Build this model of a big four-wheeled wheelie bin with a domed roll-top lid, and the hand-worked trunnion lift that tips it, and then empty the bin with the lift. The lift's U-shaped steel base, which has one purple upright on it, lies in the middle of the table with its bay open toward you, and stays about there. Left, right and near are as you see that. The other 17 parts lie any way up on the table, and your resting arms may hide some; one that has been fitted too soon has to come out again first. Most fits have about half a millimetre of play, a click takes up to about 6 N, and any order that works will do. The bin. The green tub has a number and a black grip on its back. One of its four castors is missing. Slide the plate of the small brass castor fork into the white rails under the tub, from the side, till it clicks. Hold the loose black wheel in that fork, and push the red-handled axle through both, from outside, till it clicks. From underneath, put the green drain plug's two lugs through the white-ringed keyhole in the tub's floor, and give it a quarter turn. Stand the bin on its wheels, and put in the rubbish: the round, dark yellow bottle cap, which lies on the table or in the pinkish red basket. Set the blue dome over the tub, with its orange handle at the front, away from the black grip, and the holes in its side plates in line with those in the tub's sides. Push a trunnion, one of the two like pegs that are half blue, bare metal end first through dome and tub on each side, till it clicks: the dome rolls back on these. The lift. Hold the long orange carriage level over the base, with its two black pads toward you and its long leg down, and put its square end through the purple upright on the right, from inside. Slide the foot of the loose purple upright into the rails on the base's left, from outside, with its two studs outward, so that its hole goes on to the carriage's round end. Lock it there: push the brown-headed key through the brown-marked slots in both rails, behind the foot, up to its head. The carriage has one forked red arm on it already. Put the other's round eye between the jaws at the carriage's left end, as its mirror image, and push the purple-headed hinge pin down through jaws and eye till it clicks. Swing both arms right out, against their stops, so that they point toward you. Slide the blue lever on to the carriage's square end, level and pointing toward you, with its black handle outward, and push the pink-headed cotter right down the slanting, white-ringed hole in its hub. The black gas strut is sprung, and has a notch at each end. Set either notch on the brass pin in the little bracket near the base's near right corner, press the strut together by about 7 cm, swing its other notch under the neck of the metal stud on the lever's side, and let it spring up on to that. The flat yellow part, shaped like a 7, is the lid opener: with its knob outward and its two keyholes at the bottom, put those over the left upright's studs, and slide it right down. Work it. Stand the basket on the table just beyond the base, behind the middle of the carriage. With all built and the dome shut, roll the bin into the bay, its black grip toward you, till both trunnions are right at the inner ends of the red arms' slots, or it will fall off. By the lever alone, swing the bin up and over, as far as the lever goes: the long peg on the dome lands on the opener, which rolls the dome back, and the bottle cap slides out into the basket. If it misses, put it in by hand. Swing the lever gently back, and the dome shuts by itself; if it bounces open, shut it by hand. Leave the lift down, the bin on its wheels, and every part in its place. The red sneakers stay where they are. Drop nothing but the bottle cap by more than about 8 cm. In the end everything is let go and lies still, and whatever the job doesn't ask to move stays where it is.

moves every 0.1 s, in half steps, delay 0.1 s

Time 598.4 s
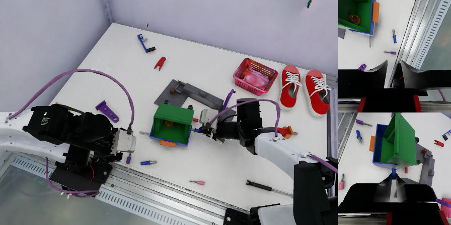C559 R528682342417545533522472593012 L465679318566575503497508400042

L530534506496480472500
L535524508494478472500
L534522506495482474500
L534518506497484480500
L539508507497486482500
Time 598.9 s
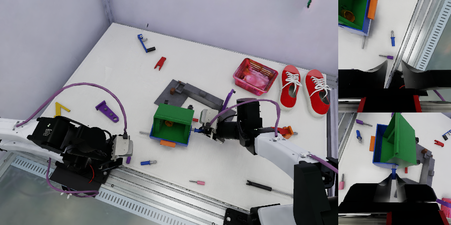C559 R528682342417545533522472593012 L466688317574567504502503400042

L540508508499486485500
L535506508499488485500
L536502510501490487500
L535500512502490489500
L535500512503490490500
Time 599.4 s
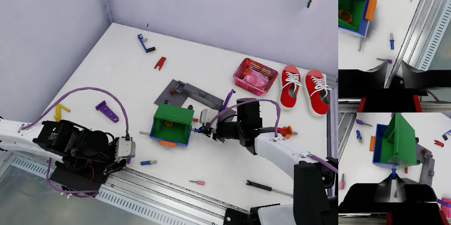C559 R528682342417545533522472593012 L469691316576565504504502400042

L532502511502492493500
L530502510502492493500
L525500510502494493500
L522496507502496493500
L518496508502496495500
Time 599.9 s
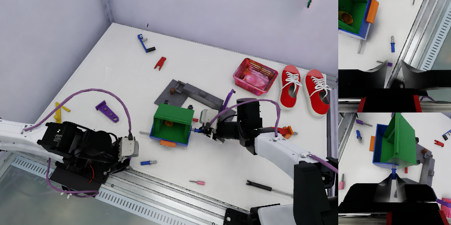C559 R528682342417545533522472593012 L472691317577564506506501400042

L515498507502496495500
L515498507503496497500
L514498508503496497500
L514498508503496497500
L514498508505496496500
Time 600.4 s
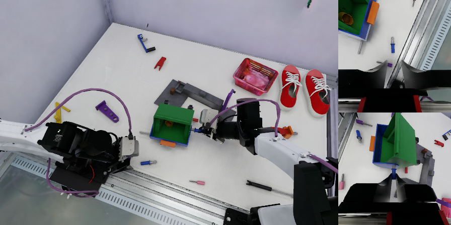C559 R528682342417545533522472593012 L472691317577563506507501400042

L514498508503496497500
L514498508503496497500
L514498510503496497500
L514498508505496496500
L514498508505496496500
L514498508505496496500
L514498510505496496500
L514498510505496496500
L514498510505496496500
L514498510505496496500
L514498508505496496500
L512498508505496496500
L512498508505496496500
L510498509503496497500
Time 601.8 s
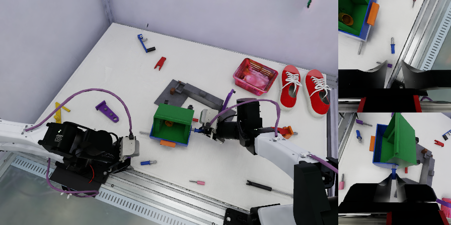C559 R528682342417545533522472593012 L472691317577563506507501400042

L510498509503496497500
L510498509503496497500
L509498507
L514502508503498497500
L516504509502498495500
L523510509502498493500
L526512507501498491500
L532514505500500489500
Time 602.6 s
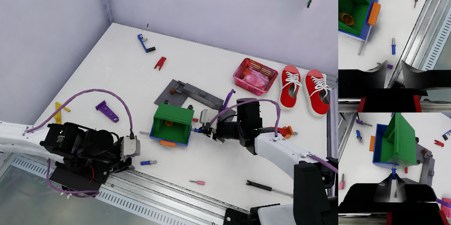C559 R528682342417545533522472593012 L473693318578562507508501400042

L538514505499500487500
L534506504500500489500
L536502504500500489500
L536496504500500489500
L534496504500500489500
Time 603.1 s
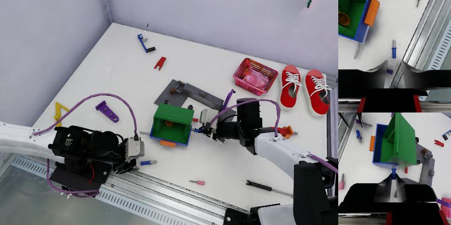C559 R528682342417545533522472593012 L477697318579561507508500400042

L529500504501500491500
L529498504503500490500
L527496503503500490500
L525498503502500493500
L525496503501500491500
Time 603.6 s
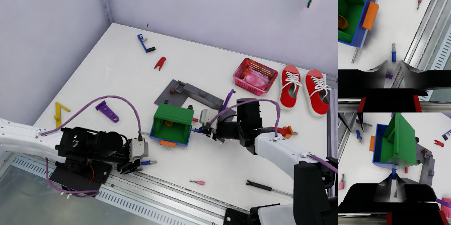C559 R528682342417545533522472593012 L480698318579561506508500400042

L523496504502500493500
L519498506502500493500
L515496505502500493500
L513496506502500493500
L510496505502500495500
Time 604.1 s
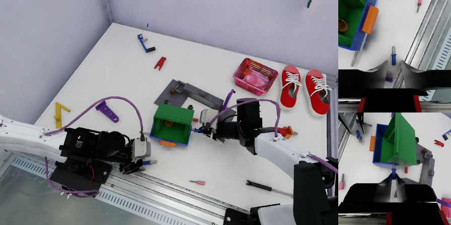C559 R528682342417545533522472593012 L481698319580560506508499400042

L510496505
L508496503
L508498503
L508496503
L508496503
L508496503
L508496503
L508496503
L506498504
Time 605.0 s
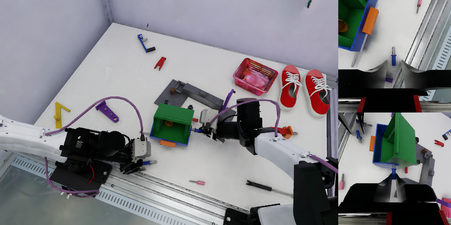C559 R528682342417545533522472593012 L482698319580559506508499400042

L505500502
hold
hold
hold
hold
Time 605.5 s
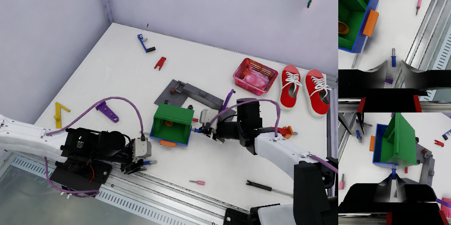C559 R528682342417545533522472593012 L483698319581558506507500400042

hold
L499500503500498500460
L499500503500498500460
L499500503500498500471
L499500503500498500490
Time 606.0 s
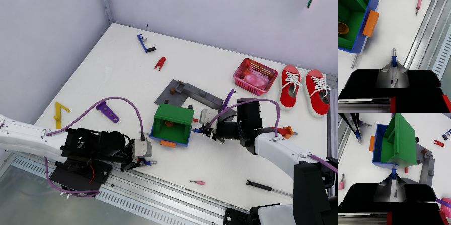C559 R528682342417545533522472593012 L483698319581558506507500400011

L499500503500498500490
L499500503500498500490
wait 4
L499484503
L499464503
L486458514507504512490
L476450526512508521490
L458452535514518531490
L439462532513530540490
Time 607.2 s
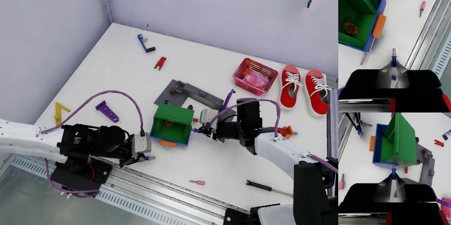C559 R528682342417545533522472593012 L481692324578562511511505401011

L417464519507542547490
L403458503499552548490
L414444492485558540490
L429434488475562529490
L470452501471556513490
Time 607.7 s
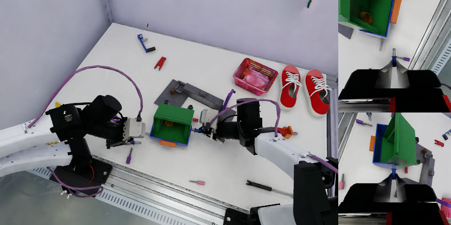C559 R528682342417545533522472593012 L467682335561579505498508400011

L506472511472550500490
L533486524478544487490
L538482516487536482490
L541478536493526475490
L543478552495520470490
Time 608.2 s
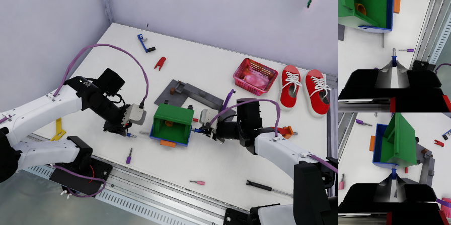C559 R528682342417545533522472593012 L466683341555582484481494402011

L543480556494514472490
L541486557496512472490
L537484548498512471490
L535480547499510470490
L535482540498510473490
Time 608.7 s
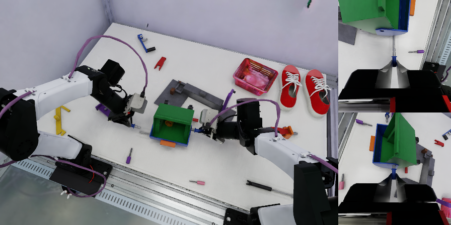C559 R528682342417545533522472593012 L469686353561577481480492402011

L537482529497510475490
L538480520498508477490
L535478514499506479490
L536476505497506482490
L537474501496504484490
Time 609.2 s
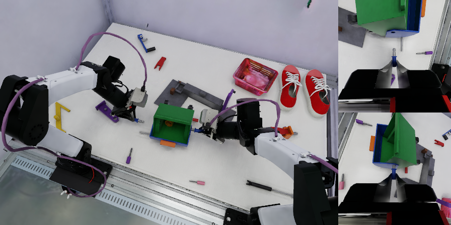C559 R528682342417545533522472593012 L471687358565574481477495403011

L538474494495504487490
L536474493493504488490
L534474489493504488490
L532474490491502488490
L528476489491502488490
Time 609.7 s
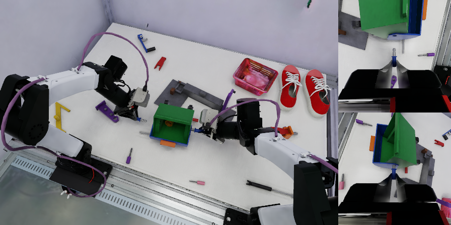C559 R528682342417545533522472593012 L474687358565573482476497403011

L525476488491502488490
L524476489492502490490
L521476488490502491490
L521476488490502491490
L519476488490502491490
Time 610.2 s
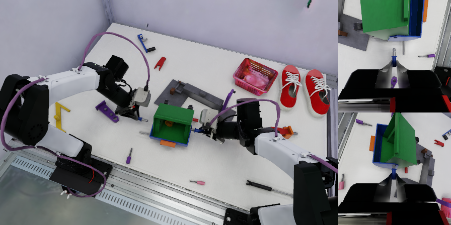C559 R528682342417545533522472593012 L475687358566573482477497403011

L519476488490502491490
L519476488490502491490
L519476488490502491490
L519476488492502490490
L519476488492504490490
L519476488492504490490
L519476488492504490490
L519476488490502491490
L519476488492502490490
L517480489492502490490
L515484488491502493490
L515484488491502493490
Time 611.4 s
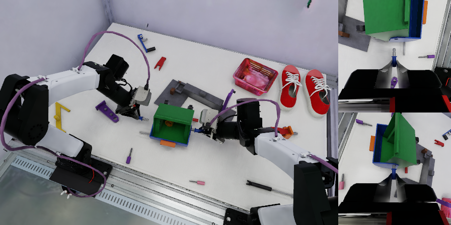C559 R528682342417545533522472593012 L475686359567572482477497403011

L515484488491502493490
L515484488493502492490
L513484489493502492490
L513484489493502492490
L513484489491502493490
L513484489491502493490
L513484489493502492490
L513484489493502494490
L513484489493502494490
L513486489493502494490
L513486489493502494490
L511486489493502494490
L511486489492502495490
L511486489492502495490
L511486489493502494490
L512484491493502494490
L512484491493502494490
L512486491493502494490
L512486491493502494490
L512484491493502494490
L512486491493502494490
L512484491493502494490
L512484491493502494490
L514484491493502492490
L515482488493502492490
L518480487491502493490
L522478485490504491490
L525474482490504491490
L526472484489504489490
L525474482488502490490
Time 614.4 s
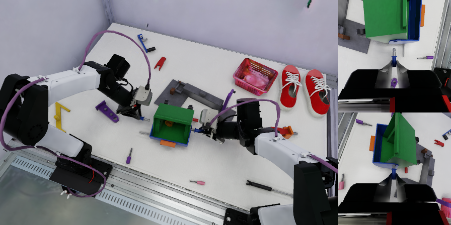C559 R528682342417545533522472593012 L477685358567571480475497403011

L523474483488502490490
L521476483488502492490
L520476484490502491490
L517478487491502493490
L515480488491502493490
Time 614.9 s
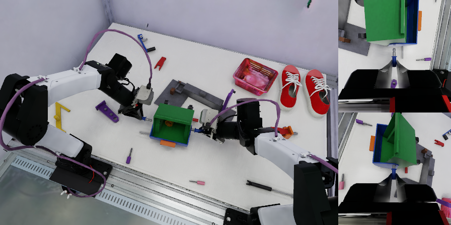C559 R528682342417545533522472593012 L479684357568570479475495403011

L513482489491502493490
L512482487491502493490
L512484487491502493490
L512484487491502493490
L512484487492502495490
L512484487492502495490
L512484487492502495490
L510484488492502495490
L511484489493502494490
L511486489493502494490
L508488488492502495490
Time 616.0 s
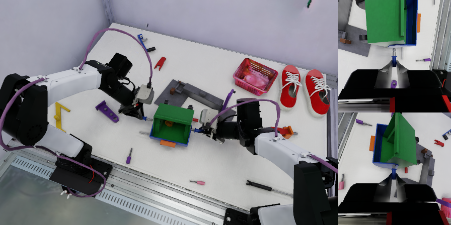C559 R528682342417545533522472593012 L479683357569569479475495403011

L508488488493502494490
L507488489494502496490
L507488491494500496490
L505490492494500496490
L507490491494502496490
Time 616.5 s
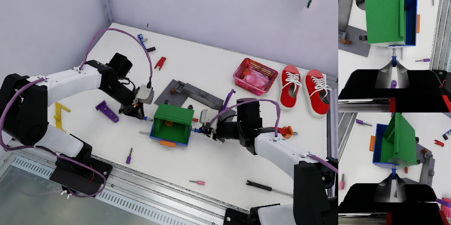C559 R528682342417545533522472593012 L480683357569569478475495403011

L507490491494502496490
L505490492494502496490
L507490491494502496490
L507490491494502496490
L505490492494502496490
L505490492494502496490
L505490492494502496490
L505490492494502496490
L505490492494502496490
L505490492495500498490
L504494494
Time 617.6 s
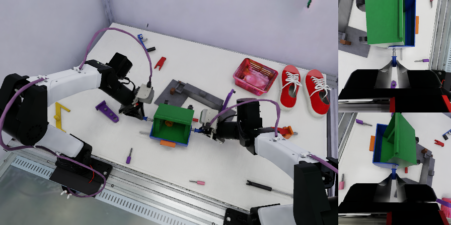C559 R528682342417545533522472593012 L480682356570567477475494404011

L502498495
L500498496
hold
hold
hold
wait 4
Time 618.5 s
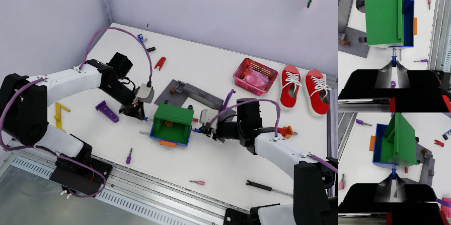C559 R528682342417545533522472593012 L480682355570567476475492404011

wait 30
L501502502
L501504502
L501506504
L501508504
L501512504
L500514504
L500516504
L500518504
L500516504
L499518503
L498516501
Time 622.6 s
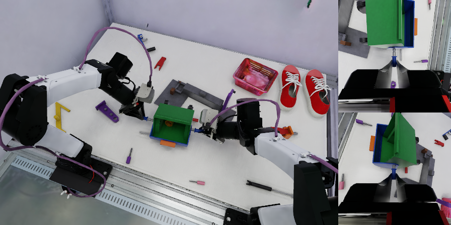C559 R528682342417545533522472593012 L480681356570567477475493403011

L498516501
L498516501
L498516501
L498516501
L498516501
L497512499
L497510497
L496508495
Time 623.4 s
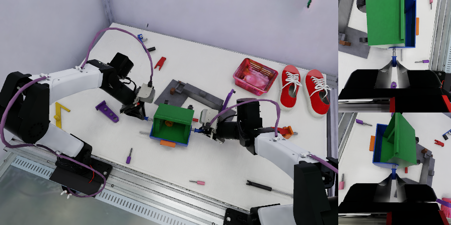C559 R528682342417545533522472593012 L481682356570567477475493404011

L496508495
L495508493
L495508493
L496508495
L496506495
L496504495
L498504494
L498506494
L496504495
L497504497
L496504495
L496506495
L496504495
L496504495
L498504494
L498504494
L496506495
L496504495
L496504495
L498504494
L496504495
L496504495
L497504497
L498504494
L496506495
L496504495
L497504497
L498504494
L498504494
L496504495
L497504497
L497504497
L496504495
L496504495
L496504495
L498504494
L498504494
L498504494
L497504497
L497504497
L497504497
L499504496
L499504496
L499504496
L497504497
L497502499
L497502499
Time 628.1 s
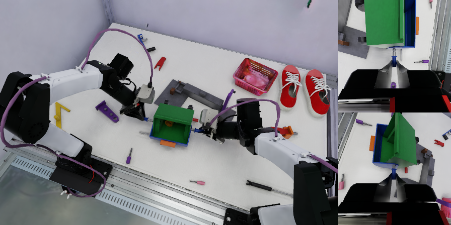C559 R528682342417546533522472593012 L481683356570567476475492404011

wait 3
L502502499
L504502500
L504502500
L505500502
L505498502
L507498502
L507498502
L507498502
L507498502
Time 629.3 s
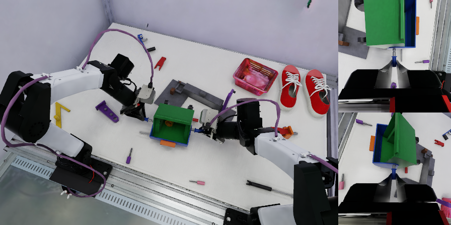C559 R528682342417546533522472593012 L481684356570567476474492404011

L507498502
L508498499
L509498501
L511498500499500498490
L511498500
L513498499
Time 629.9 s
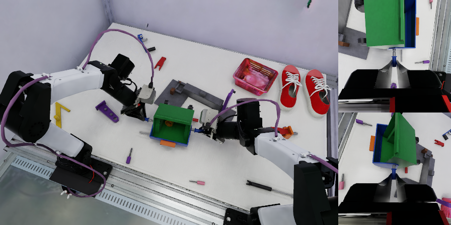C559 R528682342417546533522472593012 L482683356570567476474493404011

L511498500
L511500500
L510500498
L510500498
L508500499
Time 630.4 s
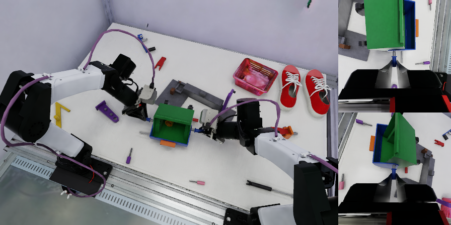C559 R528682342417546533522472593012 L483683356571566475473493404011

L506500500
L504500500
L504500500
hold
hold
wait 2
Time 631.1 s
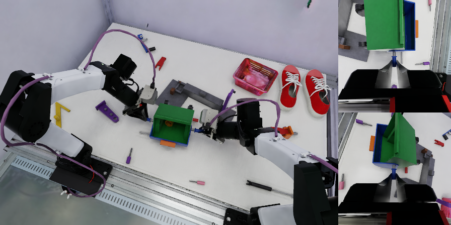C559 R528682342417545533522472593012 L483683355571566475473493404011

hold
hold
hold
hold
hold
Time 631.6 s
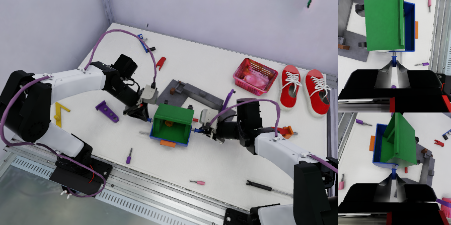C559 R528682342417545533522472593012 L484683355571566475474492404011

R489492500 L510494498502500495490
R480486499503500503490 L521488492503500490490
R474480499504498505490 L531482491503502486490
R466474500507494508490 L534476489502504482490
R461468500510490509490 L539468490501506480490
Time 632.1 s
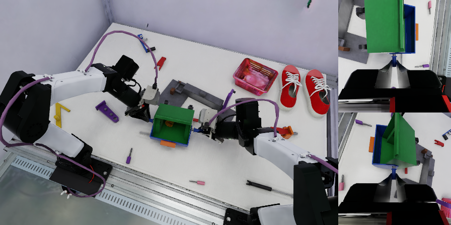C559 R528682342418546533523472593012 L486683355572565475474493404011

R455462500513486512490 L541462489500508478490
R449454500516484515490 L547456489503512473490
R442448500517480517490 L553450488503514469490
R446450499518480519490 L551452489504514464490
R450452498521480522490 L550452490503514463490
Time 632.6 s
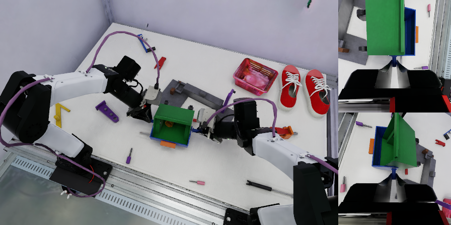C559 R527682342418546534523474594012 L487683354572565475475491404011

R448450498520482520490 L550452490505518464490
R445448497520484518490 L550452492506522466490
R445446497518484514490 L552450491507522467490
R446444499519482510490 L552450491506522472490
R445444502521478509490 L554448490507518474490
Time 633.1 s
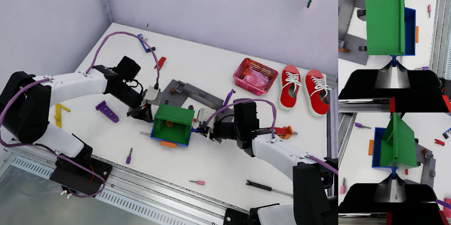C559 R526682342418545535525474593012 L487683354573564476475492403012

R446444504521474509490 L554448490507516474490
R448446503519472512490 L553448488505512473490
R450446504520468514490 L551448489504510471490
R449448502522470519490 L547450489502510467490
R451450501521472522490 L545450489503512463490
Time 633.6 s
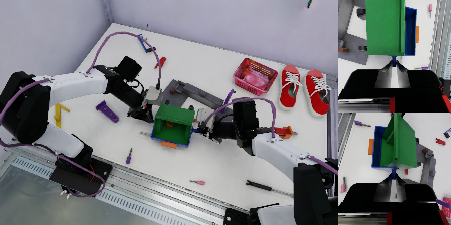C559 R526682342419548534524473593012 L487683354571566477477491403012

R450450498520476524490 L545452489504516460490
R449450496521478526490 L545452489502520461490
R447448496521478522490 L546452491502520465490
R445446497520478518490 L550450490503520469490
R447446496517476517490 L550450490503520469490
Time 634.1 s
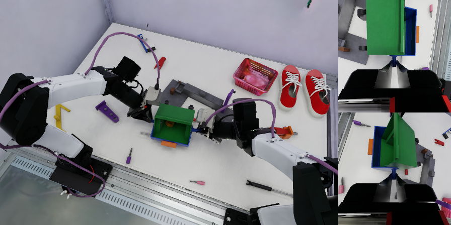C559 R526682343419546535524472593012 L487683354573565478477493403012

R447446496517476517490 L550450490503520469490
R457456499514482514490 L538460492502516476490
R465466498511486511490 L530468495501514480490
R468468499511486511490 L528470496502512482490
R474474499507490508490 L522476496501510487490
R478478500507492506490 L516480498501510491490
R483484500506494504490 L513484499502508493490
R485488499503496503490 L508488499500506496490
R487488501 L508490499500506496490
R491492499503498501490 L503494501502504499490
R496496500500500500490 L498496501501504502490
R496498500499502498490 L496498501
L496498501
L496498501
L496498501
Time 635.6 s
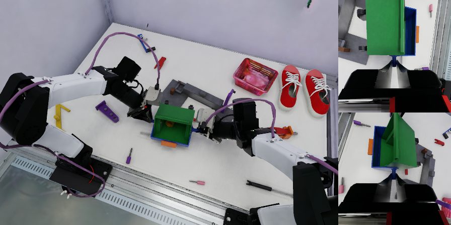C559 R526682343419546535524472593012 L487683354572565478477493403012

hold
L496498501
L496498501
hold
hold
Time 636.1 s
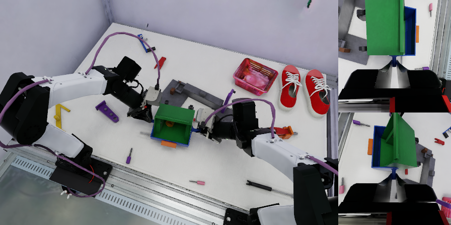C559 R526682343420547536525473593012 L487683354572566477475493403012

hold
hold
hold
hold
hold
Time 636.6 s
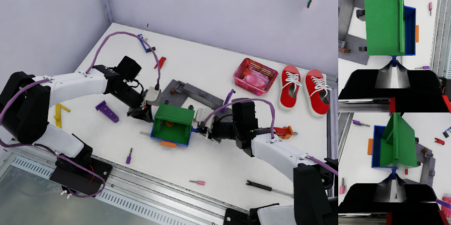C559 R526682342420548536525473593012 L487683354571566477474493404011

R503498501 L500498500500498500490
R504498500
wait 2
R504498500501498502516 L498498501500498500516
R504498500501498502516 L498498501500498500516
R503498501501498502515 L500498500500498500514
hold
L501496504
L502496506
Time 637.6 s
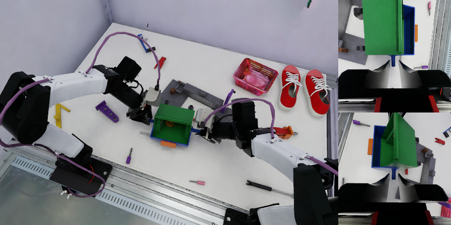C559 R526682342420548536525473593026 L486684353571566475475492404026

L502496506
L504496505
L504496505
L504496505
L502496506
L502496506
L502496506
L504496505
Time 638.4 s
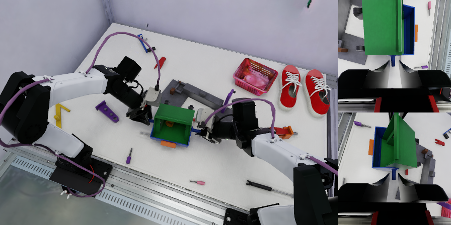C559 R526682342419547535524473593026 L486684353571566475475491404026

L504496505
L504496505
L502496506
L502496506
L502496506
L504496505
L504496505
L504496505
L502496506
L502498506
L501498504
L501498504
hold
